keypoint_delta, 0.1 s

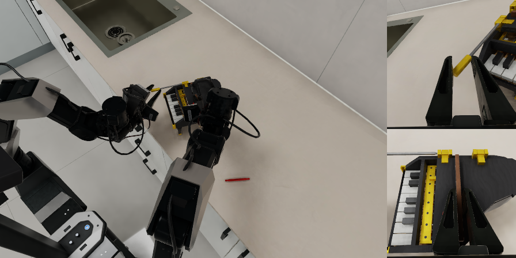R 6 627 490, -26 39 89, 96 0 28, 5. L -124 631 524, 50 8 86, 82 29 -50, 23. Camera 750, -1 85 52, 100 1 0

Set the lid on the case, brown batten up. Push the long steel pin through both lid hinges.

R500501500504501500495501498 L506501504482493511519506488
